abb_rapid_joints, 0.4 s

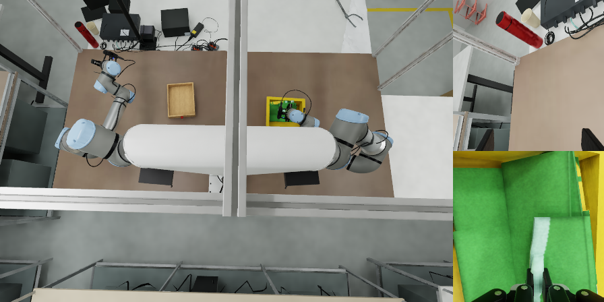R joints 35 -92 106 -54 84 -16, 460 -433 74, 49 -5 -87, 86 -10 50, 12. L joints -79 -100 -84 -115 -84 -14, 687 860 285, 49 62 -62, 3 -72 -70, 87. Camera -196 13 1655, 21 0 -98, 1 -100 0
T_ROB_R: MoveAbsJ [34.7,-92.4,106.4,-53.8,83.8,-16.4], vmax, fine, tool0;
T_ROB_R: g_MoveTo 11.7;
T_ROB_L: MoveAbsJ [-78.9,-100.2,-84.3,-114.8,-83.6,-14.2], vmax, fine, tool0;
T_ROB_L: g_MoveTo 87.2;

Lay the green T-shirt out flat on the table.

T_ROB_R: MoveAbsJ [40.1,-91.1,109.6,-60.5,93.7,-20.5], vmax, fine, tool0;
T_ROB_R: g_MoveTo 0.0;
